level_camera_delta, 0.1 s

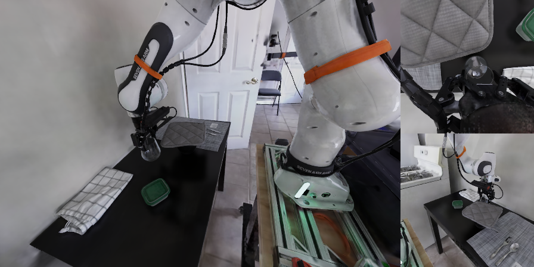R -263 395 533, 0 100 0, -32 0 -95, 77. Camera 481, -2 54 84, 100 4 0

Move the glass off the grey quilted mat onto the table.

R498460492500500500459
